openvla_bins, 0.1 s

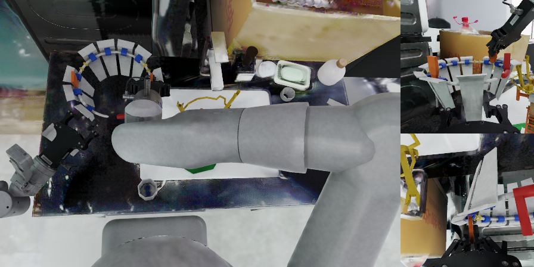R -116 -123 714, -9 -45 89, -99 -6 -13, 6. L -273 -35 728, 62 -76 17, 78 62 -9, 32. Camera 881, 15 -30 -94

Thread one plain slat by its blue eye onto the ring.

128 128 128 128 128 128 0 127 126 128 127 130 134 0
